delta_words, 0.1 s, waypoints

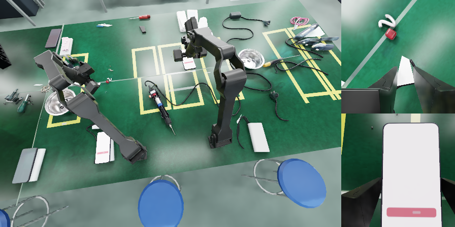R 96 570 572, -9 90 43, 98 0 20, 68. L -452 596 405, 24 94 25, 71 0 -70, 16. Camera 659, -1 94 34, 100 1 0

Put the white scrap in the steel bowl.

R left 32 down 9 away 16 cw 1 close 40 L tipaway 0 close 7
